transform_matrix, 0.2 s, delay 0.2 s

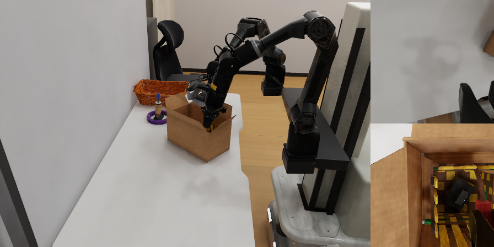R 300 71 144, 12 15 -98, 78 -63 0, 9. L 297 282 256, 25 -6 -97, -22 -98 0, 23. Camera 276 1183 758, 9 -87 -49, -99 -11 0
right matrix: 0.615 0.779 0.117 0.300 0.766 -0.626 0.145 0.071 0.187 0.000 -0.982 0.144; gripper: 0.009
left matrix: 0.943 -0.220 0.249 0.297 -0.212 -0.976 -0.058 0.282 0.255 0.002 -0.967 0.256; gripper: 0.023

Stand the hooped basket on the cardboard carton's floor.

right matrix: 0.617 0.778 0.118 0.299 0.766 -0.628 0.136 0.068 0.180 0.006 -0.984 0.127; gripper: 0.000
left matrix: 0.943 -0.220 0.248 0.297 -0.213 -0.975 -0.057 0.282 0.255 0.001 -0.967 0.257
